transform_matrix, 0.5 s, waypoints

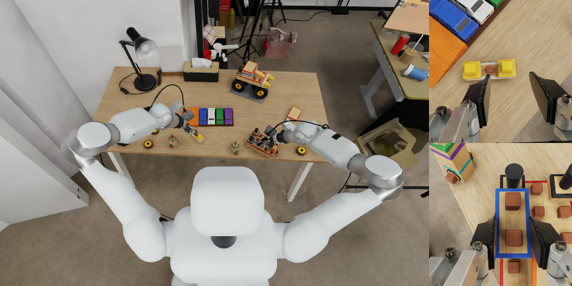R 556 -199 74, 31 53 -79, 85 -52 -1, 31. L 592 150 133, 36 -37 -86, -72 -69 0, 38. Camera -171 20 1177, 55 2 -84, 2 -100 -1
right matrix: 0.418 0.854 0.310 0.556 0.672 -0.520 0.527 -0.199 0.611 -0.012 -0.792 0.074; gripper: 0.031
left matrix: 0.596 -0.719 0.358 0.592 -0.618 -0.695 -0.367 0.150 0.513 -0.002 -0.859 0.133; gripper: 0.038

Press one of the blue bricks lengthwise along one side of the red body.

right matrix: 0.420 0.853 0.310 0.560 0.677 -0.521 0.520 -0.198 0.605 -0.009 -0.796 0.067; gripper: 0.018
left matrix: 0.595 -0.719 0.358 0.592 -0.619 -0.695 -0.367 0.150 0.513 -0.004 -0.859 0.133
